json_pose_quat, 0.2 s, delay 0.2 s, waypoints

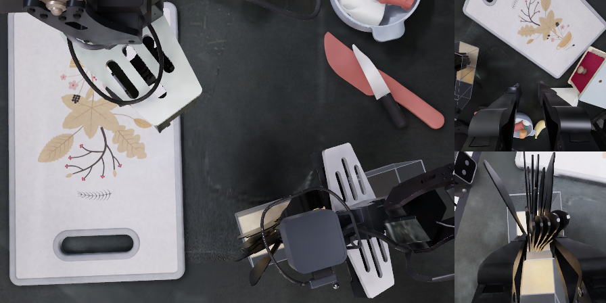R -161 -88 103, -18 58 -79, 96 29 -1, 21. L -12 78 252, 0 0 -100, 78 62 0, 21. Camera -116 -2 709, 7 -2 -100, 0 -100 2
{"right": {"position": [-0.161, -0.088, 0.103], "rotation": [0.262, -0.562, -0.761, -0.190], "gripper": 0.021}, "left": {"position": [-0.012, 0.078, 0.252], "rotation": [0.002, 0.436, 0.900, -0.002], "gripper": 0.021}}

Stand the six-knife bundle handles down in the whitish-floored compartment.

{"right": {"position": [-0.160, -0.090, 0.103], "rotation": [0.265, -0.562, -0.759, -0.192], "gripper": 0.000}, "left": {"rotation": [0.002, 0.438, 0.899, 0.001], "gripper": 0.020}}
